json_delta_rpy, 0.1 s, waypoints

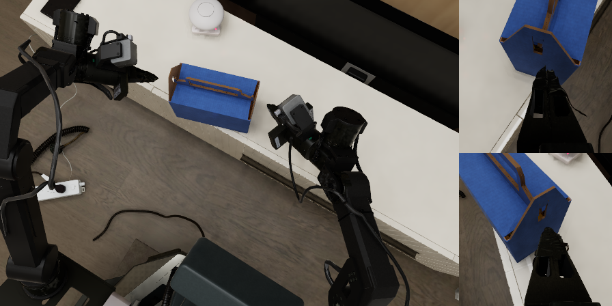R 519 82 166, 33 85 -41, 93 -36 1, 0. L 444 340 165, 47 -67 -58, -82 -57 -1, 0. Camera 277 43 869, 15 9 -98, 51 -86 0

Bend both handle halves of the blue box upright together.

{"right": {"position": {"x": -1.2, "y": 1.3, "z": -1.0}, "rotation": {"roll": 0.0, "pitch": 0.0, "yaw": 0.1}}, "left": {"position": {"x": 0.2, "y": -1.7, "z": 1.3}, "rotation": {"roll": -0.1, "pitch": 0.1, "yaw": -0.2}}}
